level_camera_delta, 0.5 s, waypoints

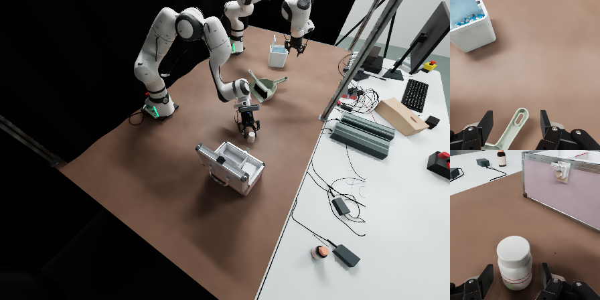R 164 842 719, 14 53 -84, -99 0 -17, 65. L 485 606 1283, 22 90 38, 85 1 -53, 63. Camera 870, 1 81 59, 100 -1 0

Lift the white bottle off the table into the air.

R502506490500500500444 L500500500500500500499
